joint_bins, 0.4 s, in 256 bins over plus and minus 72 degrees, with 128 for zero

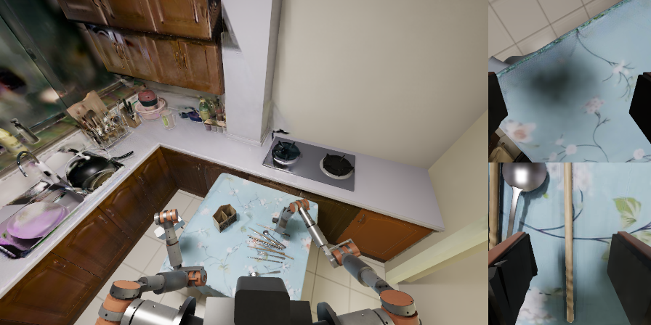R joints -52 83 73 -63 26 89 -46, 549 -163 66, 7 20 -98, 94 -34 0, 43. L joints -113 -106 73 -119 23 121 -26, 448 460 175, 24 1 -97, 65 -75 15, 72. Camera -71 32 1318, 69 3 -72, 3 -100 0

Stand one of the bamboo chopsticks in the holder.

125 128 128 132 127 121 126 65 128 128 128 128 128 128 128 255
